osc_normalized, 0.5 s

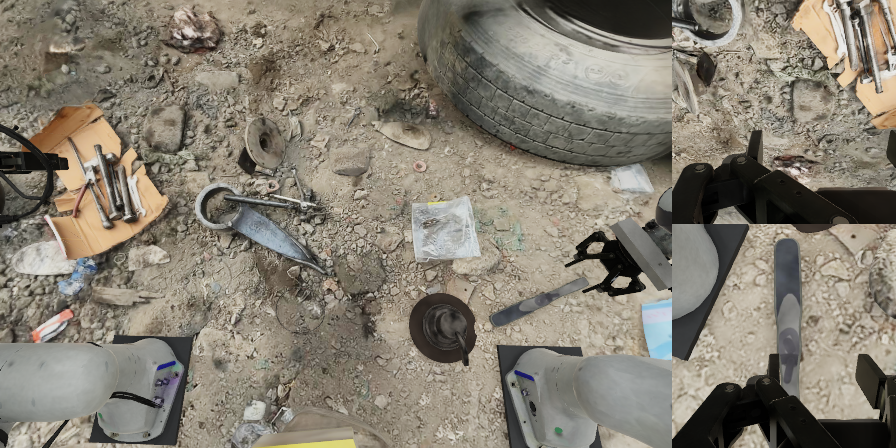R 225 -537 153, -25 43 -86, 92 37 -8, 59. L 350 536 422, 47 -3 -88, -2 100 -4, 88. Camera 58 -2 944, 34 3 -94, 2 -100 -2

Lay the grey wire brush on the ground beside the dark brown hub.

[-0.002, 0.001, 0.000, 0.000, 0.006, 0.002, -0.32, 0.000, 0.000, 0.000, 0.000, 0.000, 0.000, -1.00]
